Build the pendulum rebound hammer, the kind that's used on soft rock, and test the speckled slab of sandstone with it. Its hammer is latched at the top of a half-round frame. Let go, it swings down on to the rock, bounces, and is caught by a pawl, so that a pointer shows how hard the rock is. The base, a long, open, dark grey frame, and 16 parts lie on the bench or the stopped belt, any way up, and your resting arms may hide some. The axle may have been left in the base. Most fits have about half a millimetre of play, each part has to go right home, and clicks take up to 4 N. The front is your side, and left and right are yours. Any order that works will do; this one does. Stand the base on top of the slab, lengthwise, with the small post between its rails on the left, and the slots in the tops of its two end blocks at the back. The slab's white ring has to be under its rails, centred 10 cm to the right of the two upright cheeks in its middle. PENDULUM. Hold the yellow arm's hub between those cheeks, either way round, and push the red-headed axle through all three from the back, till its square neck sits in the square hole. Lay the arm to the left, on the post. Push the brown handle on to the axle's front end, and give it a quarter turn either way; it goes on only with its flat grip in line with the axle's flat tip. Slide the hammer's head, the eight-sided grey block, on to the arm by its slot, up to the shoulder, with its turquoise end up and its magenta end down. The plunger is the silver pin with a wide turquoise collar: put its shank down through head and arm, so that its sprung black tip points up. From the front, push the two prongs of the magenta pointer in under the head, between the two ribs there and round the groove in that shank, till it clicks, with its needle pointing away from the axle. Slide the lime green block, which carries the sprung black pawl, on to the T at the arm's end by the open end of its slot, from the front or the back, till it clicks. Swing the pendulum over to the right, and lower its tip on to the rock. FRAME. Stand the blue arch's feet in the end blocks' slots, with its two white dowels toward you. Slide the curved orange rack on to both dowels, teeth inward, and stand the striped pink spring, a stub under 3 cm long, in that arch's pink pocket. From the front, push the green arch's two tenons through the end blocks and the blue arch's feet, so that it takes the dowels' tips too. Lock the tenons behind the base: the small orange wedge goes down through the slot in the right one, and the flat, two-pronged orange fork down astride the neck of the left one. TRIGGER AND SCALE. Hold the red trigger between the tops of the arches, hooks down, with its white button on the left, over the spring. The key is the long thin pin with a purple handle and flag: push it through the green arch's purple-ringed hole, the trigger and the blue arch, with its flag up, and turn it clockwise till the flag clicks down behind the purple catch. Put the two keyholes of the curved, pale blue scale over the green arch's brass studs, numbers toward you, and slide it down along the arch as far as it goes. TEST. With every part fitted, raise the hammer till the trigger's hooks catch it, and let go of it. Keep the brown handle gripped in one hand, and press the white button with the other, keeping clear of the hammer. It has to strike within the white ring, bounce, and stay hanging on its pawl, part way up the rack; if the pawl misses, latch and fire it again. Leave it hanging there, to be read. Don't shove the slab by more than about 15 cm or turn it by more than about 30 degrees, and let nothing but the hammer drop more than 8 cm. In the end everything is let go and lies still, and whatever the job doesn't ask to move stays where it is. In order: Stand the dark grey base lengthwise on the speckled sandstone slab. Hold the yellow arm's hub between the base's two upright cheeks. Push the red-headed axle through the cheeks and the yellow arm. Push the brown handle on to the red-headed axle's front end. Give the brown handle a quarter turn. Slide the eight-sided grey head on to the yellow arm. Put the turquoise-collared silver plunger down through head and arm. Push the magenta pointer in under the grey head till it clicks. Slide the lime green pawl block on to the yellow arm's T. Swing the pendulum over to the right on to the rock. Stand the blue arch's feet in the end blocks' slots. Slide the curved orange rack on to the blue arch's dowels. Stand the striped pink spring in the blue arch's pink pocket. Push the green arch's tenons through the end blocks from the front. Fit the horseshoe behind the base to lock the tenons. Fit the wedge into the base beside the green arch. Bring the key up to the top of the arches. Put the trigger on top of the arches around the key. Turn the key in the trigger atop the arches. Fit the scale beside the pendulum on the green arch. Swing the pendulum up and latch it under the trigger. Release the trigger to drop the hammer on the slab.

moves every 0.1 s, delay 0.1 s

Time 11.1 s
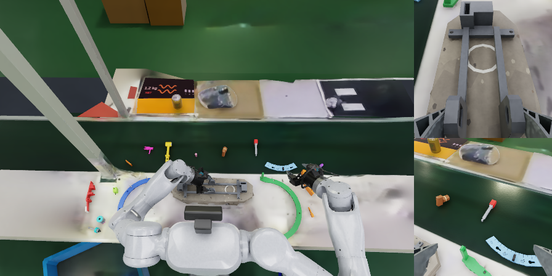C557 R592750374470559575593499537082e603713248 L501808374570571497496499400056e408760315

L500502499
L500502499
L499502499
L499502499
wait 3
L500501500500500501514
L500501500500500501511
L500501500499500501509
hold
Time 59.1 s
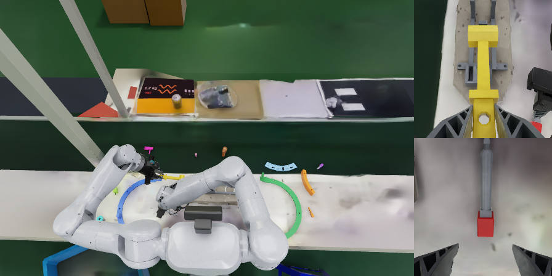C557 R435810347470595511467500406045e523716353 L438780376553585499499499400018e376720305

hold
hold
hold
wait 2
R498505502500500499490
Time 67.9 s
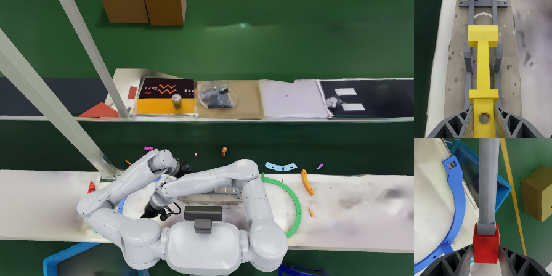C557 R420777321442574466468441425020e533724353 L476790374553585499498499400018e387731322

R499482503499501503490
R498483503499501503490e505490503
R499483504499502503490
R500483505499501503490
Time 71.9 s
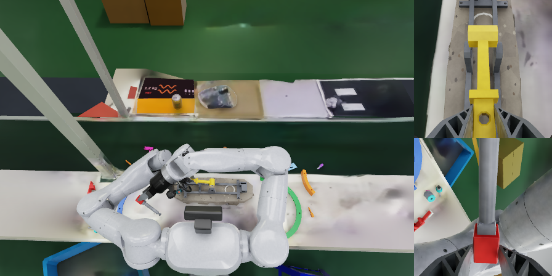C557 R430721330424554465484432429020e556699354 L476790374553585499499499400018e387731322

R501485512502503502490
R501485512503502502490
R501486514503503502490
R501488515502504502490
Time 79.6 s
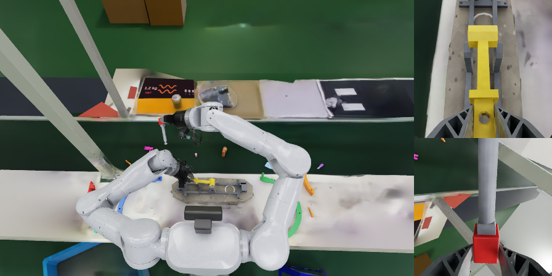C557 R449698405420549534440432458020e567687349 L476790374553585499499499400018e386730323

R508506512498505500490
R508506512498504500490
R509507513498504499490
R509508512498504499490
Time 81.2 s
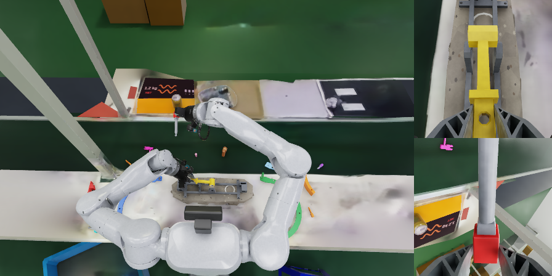C557 R462710421432558545429434478020e568687349 L476790374553585499499499400018e386730323

R508514507498503497490
R506514505498502498490
R506515506498503498490
R507515506498503497490
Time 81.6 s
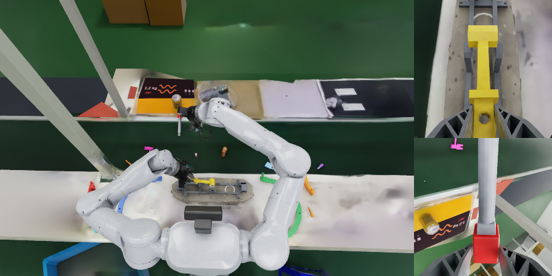C557 R465714424436561547426435483020e568688349 L476790374553585499499499400018e386730323

R507515505497503497490
R507515504497503497490
R507515504498503497490
R507515504498502497490
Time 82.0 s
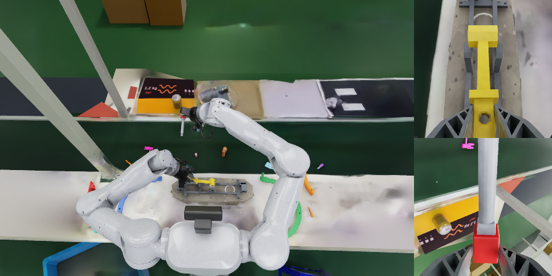C557 R468719426440564548423438488020e567689349 L476790374553585499499499400018e386730323

R507516505498502497490
R507516505498503497490
R506515504498503498490
R507515503498502498490
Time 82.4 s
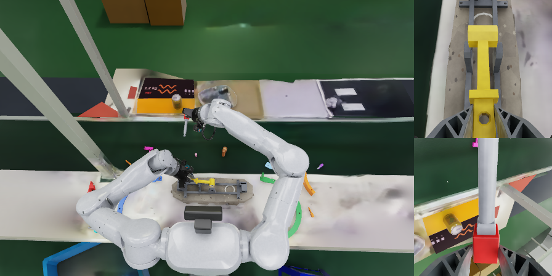C557 R471723428444567549421440492020e567690349 L476790374553585499499499400018e386730323

R508516503497502497490
R509516504497503497490
R508515503498503497490
R507516502498502497490
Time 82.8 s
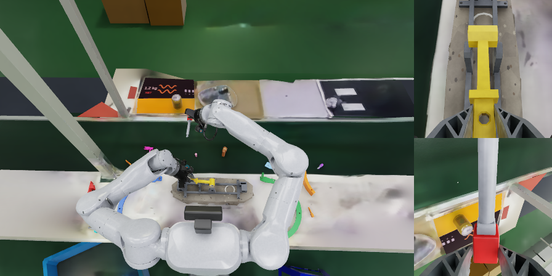C557 R475728430449570549418442497020e567691350 L476790374553585499499499400018e386730323

R507516502498502497490
R507516503497503497490
R507515503497503497490
R506515501498502498490
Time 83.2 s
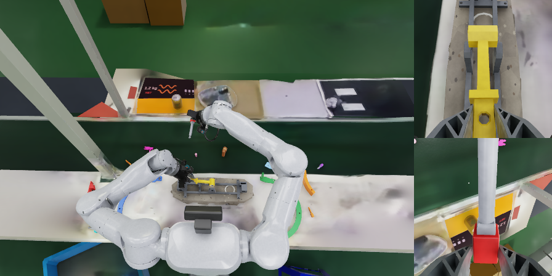C557 R478733432453573549416445502020e567692350 L476790374553585499499499400018e386730323

R506516500498502498490
R507517500498502497490
R508517501497502497490
R508517501497502497490
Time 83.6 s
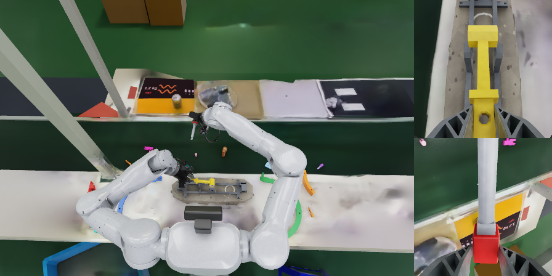C557 R481738432457576549415448506020e567693350 L476790374553585499499499400018e386730323

R507517500498501497490
R506517499498501497490
R506516500497502497490
R506516500497502497490
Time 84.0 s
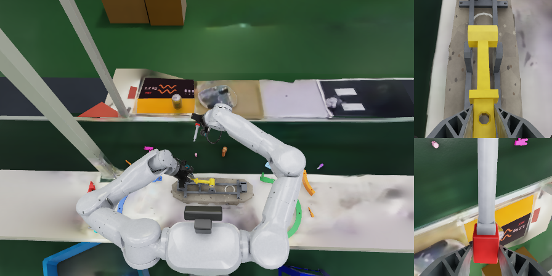C557 R484744433461579548413451509020e567694351 L476790374553585499499499400018e386730323

R505517498498501498490
R505518497498500498490
R506517497498501497490e499500500
R507517498498501497490e498499501
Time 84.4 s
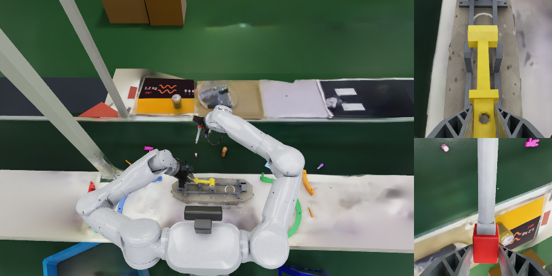C557 R487750433464581547412454512020e567695351 L476790374553585499499499400018e386730323

R506515498498500497490
R505515497498500497490
R505516498497501497490
R504518497497501497490
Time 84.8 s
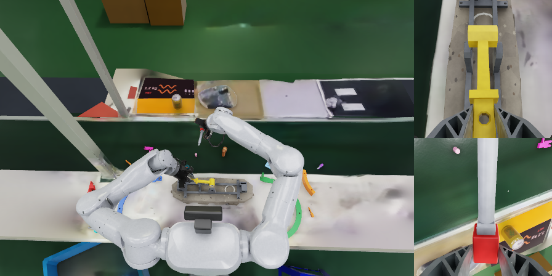C557 R489755433468583545410458514020e566695351 L476790374553585499499499400018e386730323

R503517496498500497490
R504517495498499497490
R503518494498499497490
R504518494498499497490
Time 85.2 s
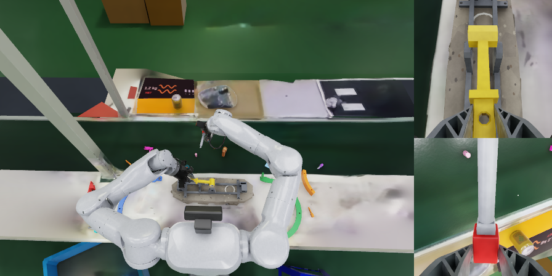C557 R491760432471585543409461515020e566697351 L476790374553585499499499400018e386730323

R504518494497500497490
R504517495497500497490
R503517495498499497490
R503517494498499496490
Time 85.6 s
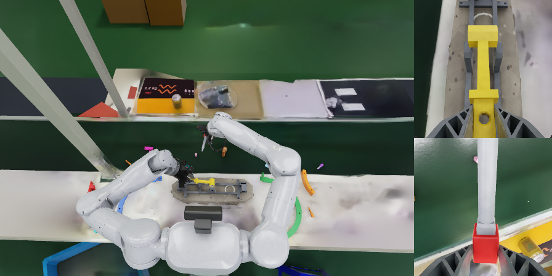C557 R493766430474587541408465516020e566698352 L476790374553585499499499400018e386730323

R502517493497499496490
R501517493497498497490
R502517493498498497490
R503518493498499496490
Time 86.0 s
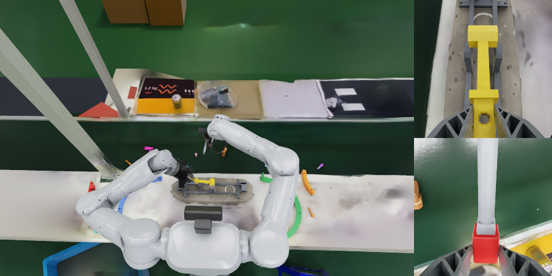C557 R495771429477589539406469515020e565700352 L476790374553585499499499400018e386730323

R502517492498499496490
R501517493498498497490
R502517493498498497490
R502517492497498497490
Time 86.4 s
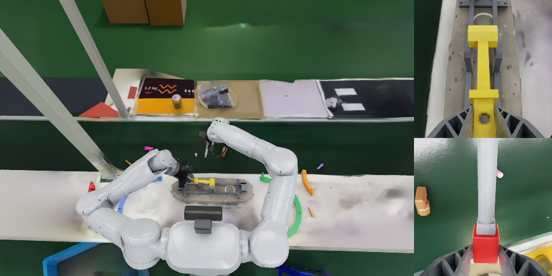C557 R496777426480591537405474515020e564701352 L476790374553585499499499400018e386730323

R502517492498498496490
R501517493498498496490
R501517492498498496490
R501516492498498496490
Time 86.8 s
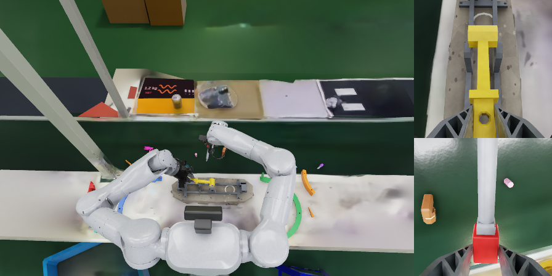C557 R497783424484593534403478513020e563703353 L476790374553585499499499400018e386730323

R502517491498498496490
R501517491498498496490
R502517491497498496490
R501516491498498496490
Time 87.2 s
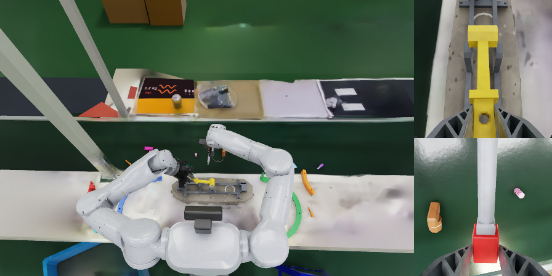C557 R498788422488594532402483512020e561704353 L476790374553585499499499400018e386730323

R502516492498498496490
R501516491498497496490
R501516491498497496490
R501515491499497496490
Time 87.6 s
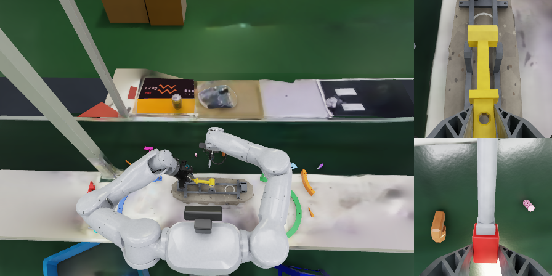C557 R499793419492595530401488509020e560706354 L476790374553585499499499400018e386730323

R501514492499497496490
R501513492498498497490
R501512493498498497490
R501511494499498497490
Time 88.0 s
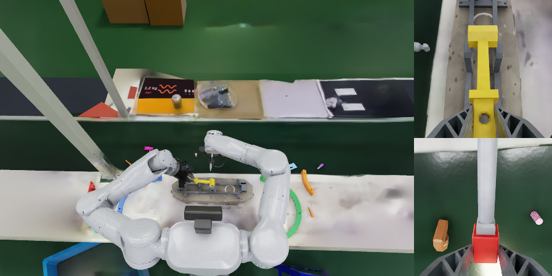C557 R500797417495596529400493507020e559707354 L476790374553585499499499400018e386730323

R500510494499498498490
R500509493
R500507493499498498490
R500507493
